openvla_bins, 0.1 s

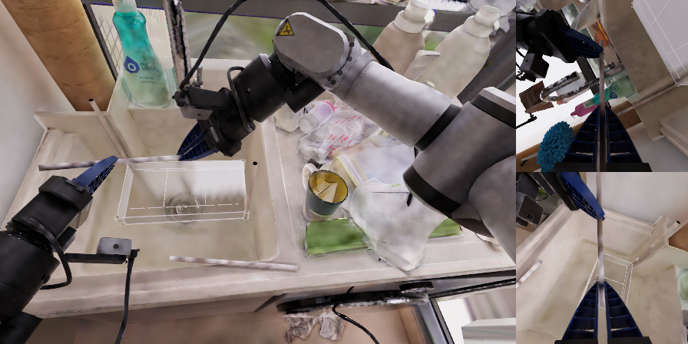R -144 -34 495, -78 52 35, -41 -84 34, 8. L -249 -14 414, 27 -70 66, -54 46 71, 9. Camera 507, 12 -54 -83

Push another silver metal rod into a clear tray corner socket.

128 129 128 128 128 127 52 128 128 128 128 128 128 0
